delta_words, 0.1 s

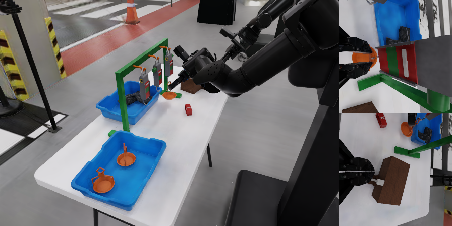R 263 559 1276, -57 80 18, 30 0 95, 0. L 10 602 1127, -56 74 37, 55 0 84, 19. Camera 721, 0 57 83, 100 0 0

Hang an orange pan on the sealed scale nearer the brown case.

R tipaway 0 L left 6 up 1 away 3 tipaway 0 close 9
